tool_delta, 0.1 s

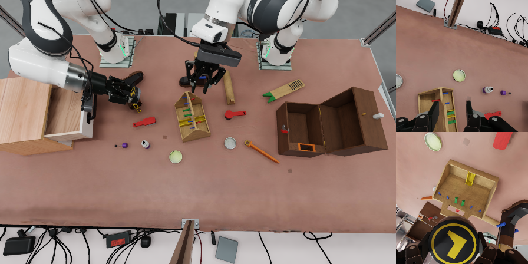R -255 619 370, 77 63 4, -34 36 87, 69. L 4 536 343, -26 85 -46, -94 -33 -7, 42. Camera 936, 0 95 32, 100 0 0

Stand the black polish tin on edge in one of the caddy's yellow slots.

R498472536503491502460 L501500501500500500499
